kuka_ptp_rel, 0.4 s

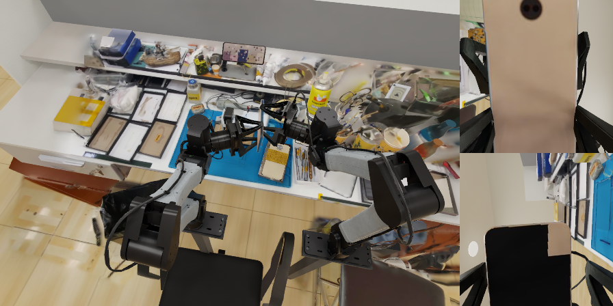R joints 27 88 37 50 -48 91, 295 62 234, 25 97 -2, -4 -1 -100, 97. L joints -2 50 15 33 63 -90, 231 73 241, 43 -90 -1, 1 0 100, 75. Camera -216 69 838, 52 10 -85, 19 -98 0

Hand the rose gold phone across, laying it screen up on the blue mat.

R: PTP_REL {A1 0.07, A2 0.11, A3 0.02, A4 0.16, A5 0.05, A6 0.00}
R: GRIP(98.2)
L: GRIP(60.5)
